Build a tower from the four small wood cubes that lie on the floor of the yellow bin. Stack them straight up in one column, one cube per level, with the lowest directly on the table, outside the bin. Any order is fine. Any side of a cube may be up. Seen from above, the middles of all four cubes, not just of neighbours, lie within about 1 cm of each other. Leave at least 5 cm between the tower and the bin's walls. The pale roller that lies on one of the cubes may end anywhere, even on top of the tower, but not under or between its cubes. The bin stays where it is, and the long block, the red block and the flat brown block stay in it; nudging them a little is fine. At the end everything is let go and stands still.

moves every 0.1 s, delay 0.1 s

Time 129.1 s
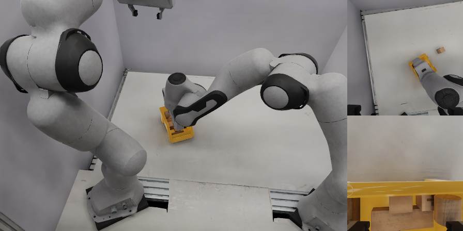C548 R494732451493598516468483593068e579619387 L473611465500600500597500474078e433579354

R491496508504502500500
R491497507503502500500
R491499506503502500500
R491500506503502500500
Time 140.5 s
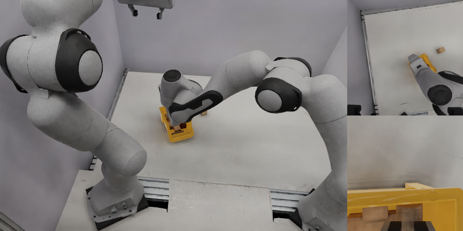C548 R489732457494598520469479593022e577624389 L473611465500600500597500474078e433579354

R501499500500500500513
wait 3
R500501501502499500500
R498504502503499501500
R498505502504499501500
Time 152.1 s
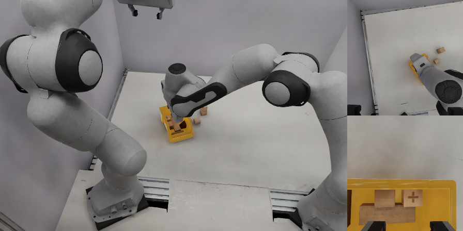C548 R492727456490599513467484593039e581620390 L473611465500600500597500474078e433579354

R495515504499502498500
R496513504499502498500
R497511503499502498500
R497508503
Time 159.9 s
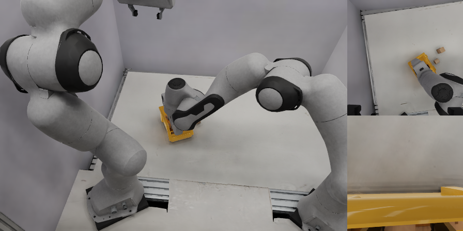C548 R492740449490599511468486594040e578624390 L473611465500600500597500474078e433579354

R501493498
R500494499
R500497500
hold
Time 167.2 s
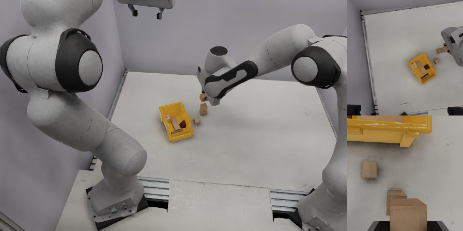C548 R534721476491599513468485594030e602607395 L473611465500600500597500474078e433579354

R506514495498499502490
R505510495
R505509495
R505508496
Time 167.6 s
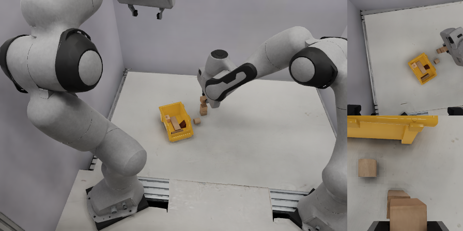C548 R535724476490599512469485594030e602608396 L473611465500600500597500474078e433579354

R505505496
R505503496
R504501496
R504500496
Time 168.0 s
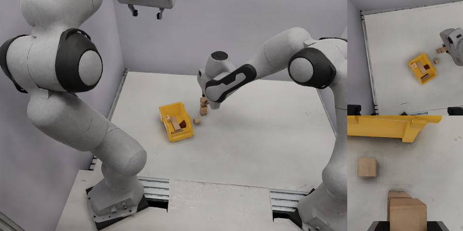C548 R535726476490599512469486594030e601609397 L473611465500600500597500474078e433579354

R504500496
R504500496
R503502496
R502502496
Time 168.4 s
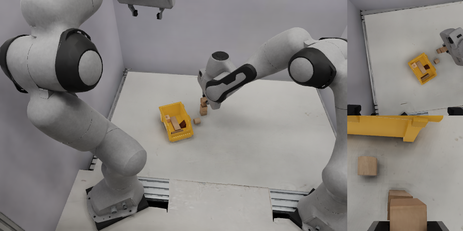C548 R535726476489599511468486594030e602609397 L473611465500600500597500474078e433579354

R501503497
R500504497
R500504498
R499505499
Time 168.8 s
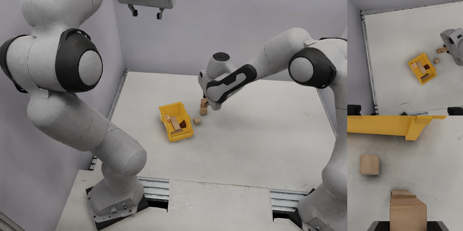C548 R536727475489599511468486594030e602609397 L473611465500600500597500474078e433579354

R499504499
R499504500
R499504500
R499503500
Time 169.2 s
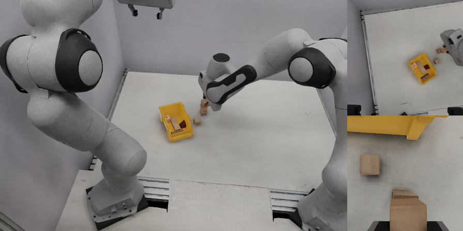C548 R536728475489599511468486594030e602610397 L473611465500600500597500474078e433579354

R499503500
R499502500
hold
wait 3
R499501501500500500540
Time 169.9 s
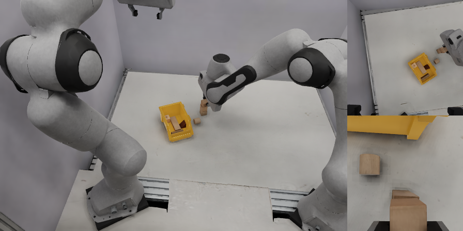C548 R536729475489599511468486594030e602610397 L473611465500600500597500474078e433579354

R499500501500500500540
R499500501500500500540
R499500501500500500519
hold
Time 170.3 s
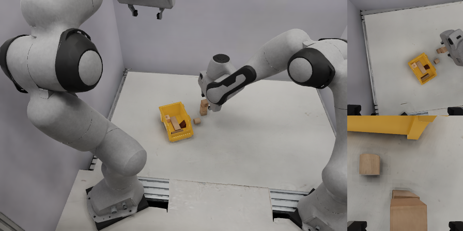C548 R536729475489599511468486594074e602610397 L473611465500600500597500474078e433579354

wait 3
R500499501
R500497500
R501488499
R502479497
R495468494
R488458491
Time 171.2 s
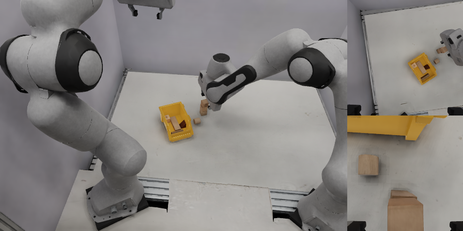C548 R535727476488599512468485594075e602609396 L473611465500600500597500474078e433579354

R476463482500500498500
R467472475499501497500
R461483469499502497500
R471491474499503497500
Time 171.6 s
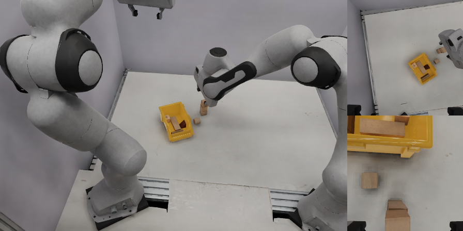C548 R528719473486598513467483593075e601606393 L473611465500600500597500474078e433579354

R472495477499503496500
R473496480500503495500
R468497480501504495500
R475498485501503495500
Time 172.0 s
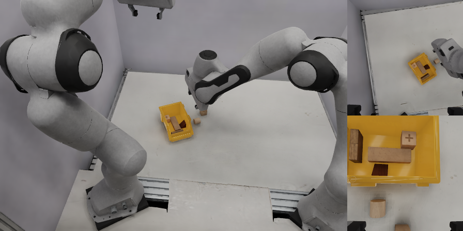C548 R517717465486598513467483593075e596606391 L473611465500600500597500474078e433579354

R472500484501503495500
R470501485501503495500
R469501485502503495500
R464504483502503495500
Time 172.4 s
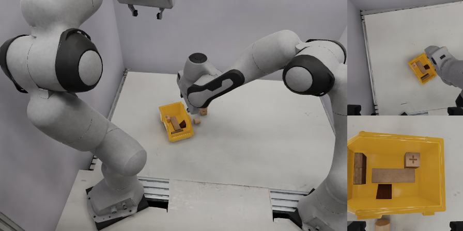C548 R508717460487598513468483593075e592608388 L473611465500600500597500474078e433579354

R462506482502504495500
R471506487502504495500
R476517492502503495500
R480526496502503496500
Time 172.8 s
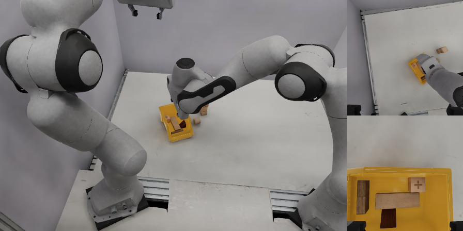C548 R496718453487598513468483593075e586611387 L473611465500600500597500474078e433579354

R487535501502503496500
R491539503502503496500
R494530505502503497500
R494526506503502498500
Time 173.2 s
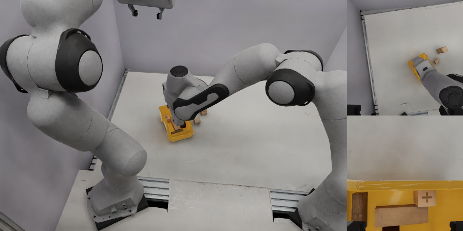C548 R493729451490599512468485594075e581618389 L473611465500600500597500474078e433579354

R494520506503502499500
R495514506504502499500
R496513505503502499500
R496511504503502499500
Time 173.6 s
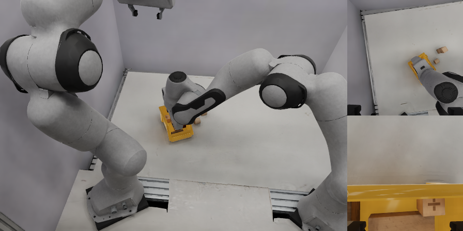C548 R492735452490599512468485594075e579622390 L473611465500600500597500474078e433579354

R496509504503502499500
R497508504503502499500
R497507503503502499500
R497505503504502499500
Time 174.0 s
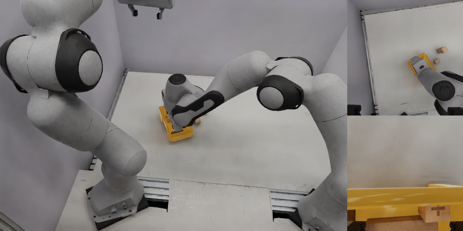C548 R492738452490599512468485594075e578624391 L473611465500600500597500474078e433579354

R497503503504502499500
R498501503503502498500
R498500503503502498500
R499499503503502499500
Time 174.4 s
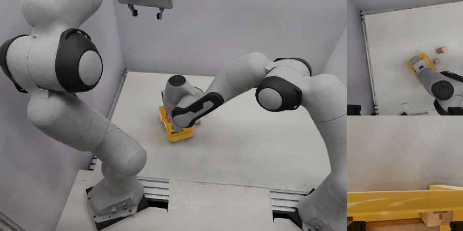C548 R491739452490599513468485594075e578625391 L473611465500600500597500474078e433579354

R499499503503502498500
R499501502502502499500
R499503501
R500506500
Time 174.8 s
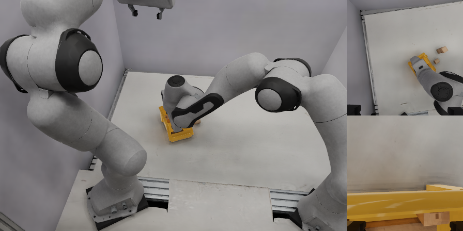C548 R491738453491598515469483594075e577625391 L473611465500600500597500474078e433579354

R501507501
R501505501
R500503501
hold
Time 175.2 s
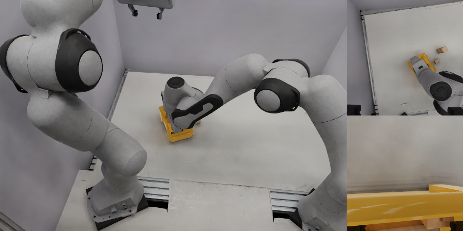C548 R491740453491599515469483594075e577626391 L473611465500600500597500474078e433579354

hold
hold
hold
hold
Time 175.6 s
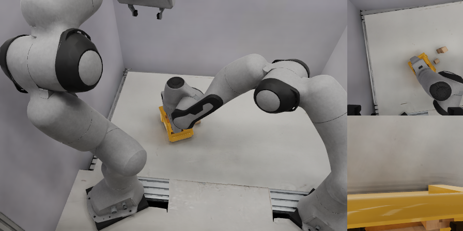C548 R491740453491598515470483594075e577626391 L473611465500600500597500474078e433579354

R499502501501500498500
R499503502502500496500
R499505501502501496500
R499505500501501496500
